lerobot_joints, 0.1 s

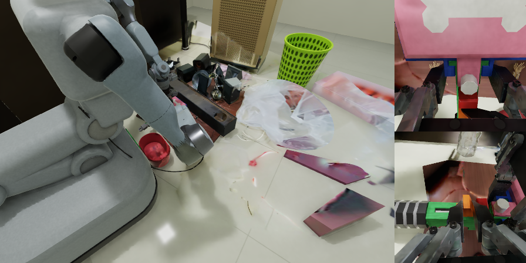R joints -38 65 -48 81 4 1 -21, 300 173 108, 9 84 -54, 97 5 24, 13. L joints -15 -54 104 -96 -146 6 -41, 348 178 81, 4 1 -100, 4 -100 0, 48. Camera -97 -660 893, 43 53 -74, 77 -63 0
{"right_j1.pos": -38.4, "right_j2.pos": 64.6, "right_j3.pos": -47.6, "right_j4.pos": 80.7, "right_j5.pos": 3.8, "right_j6.pos": 0.7, "right_j7.pos": -20.5, "right_grip.pos": 13, "left_j1.pos": -14.6, "left_j2.pos": -54.2, "left_j3.pos": 104.2, "left_j4.pos": -95.6, "left_j5.pos": -146.0, "left_j6.pos": 5.8, "left_j7.pos": -40.7, "left_grip.pos": 47}

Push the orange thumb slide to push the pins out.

{"right_j1.pos": -38.7, "right_j2.pos": 64.1, "right_j3.pos": -47.3, "right_j4.pos": 81.5, "right_j5.pos": 4.1, "right_j6.pos": 0.1, "right_j7.pos": -20.1, "right_grip.pos": 0, "left_j1.pos": -14.3, "left_j2.pos": -54.2, "left_j3.pos": 104.4, "left_j4.pos": -95.9, "left_j5.pos": -145.9, "left_j6.pos": 5.7, "left_j7.pos": -40.8, "left_grip.pos": 5}
